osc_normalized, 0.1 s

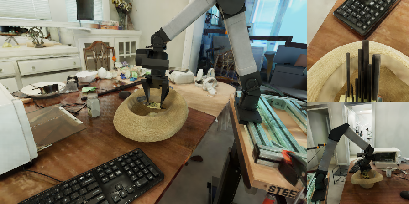R 341 94 108, -9 61 -79, 99 14 -1, 46. Camera 169 671 389, 27 -87 -41, -95 -32 5

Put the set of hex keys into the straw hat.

[0.003, -0.002, -0.023, -0.004, -0.007, 0.000, 0.96]
